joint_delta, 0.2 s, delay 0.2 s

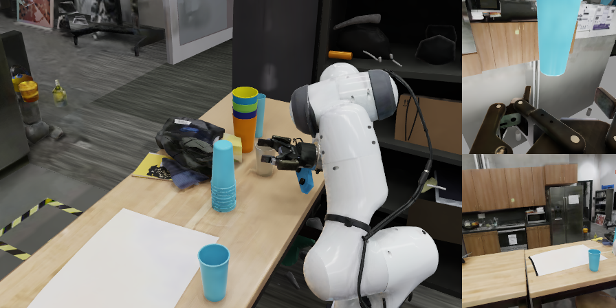R joints -52 37 -30 -114 95 60 -147, 366 -437 200, 89 42 17, -42 91 0, 89. Camera 5 686 923, 32 -79 -53, -93 -37 0

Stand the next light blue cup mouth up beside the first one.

R518505540494528543488499
